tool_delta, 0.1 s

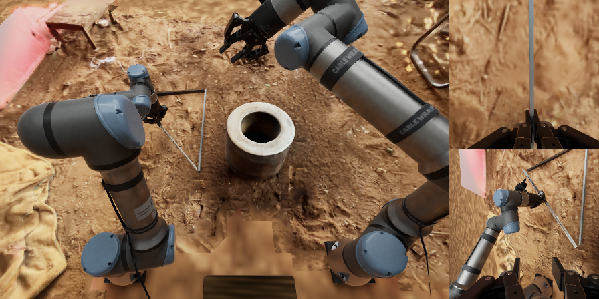R 6 415 574, -71 70 0, 70 71 0, 44. L -333 885 696, 0 100 0, 77 0 63, 5. Camera 941, -1 85 52, 100 1 0

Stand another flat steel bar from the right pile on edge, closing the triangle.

R500500500500500500499 L500498502501500500495
